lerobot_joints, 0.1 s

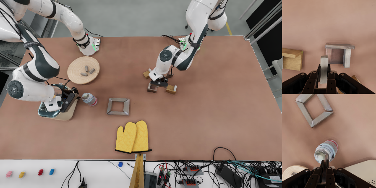R joints 134 -36 -117 -99 -23 105 -33, 581 -419 204, -22 12 -97, 82 -52 -25, 8. L joints -44 18 2 -126 1 143 -31, 420 161 89, 0 0 -100, -19 -98 0, 17. Camera 828 28 931, -35 -1 -94, 0 100 -1
{"right_j1.pos": 134.4, "right_j2.pos": -36.5, "right_j3.pos": -117.2, "right_j4.pos": -99.0, "right_j5.pos": -22.6, "right_j6.pos": 105.3, "right_j7.pos": -33.3, "right_grip.pos": 9, "left_j1.pos": -44.3, "left_j2.pos": 17.7, "left_j3.pos": 2.4, "left_j4.pos": -125.8, "left_j5.pos": 0.5, "left_j6.pos": 143.3, "left_j7.pos": -30.6, "left_grip.pos": 19}

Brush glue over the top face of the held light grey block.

{"right_j1.pos": 132.8, "right_j2.pos": -35.7, "right_j3.pos": -116.7, "right_j4.pos": -101.3, "right_j5.pos": -22.2, "right_j6.pos": 107.4, "right_j7.pos": -32.3, "right_grip.pos": 30, "left_j1.pos": -44.2, "left_j2.pos": 19.3, "left_j3.pos": 2.0, "left_j4.pos": -124.4, "left_j5.pos": 0.6, "left_j6.pos": 143.5, "left_j7.pos": -30.3, "left_grip.pos": 0}
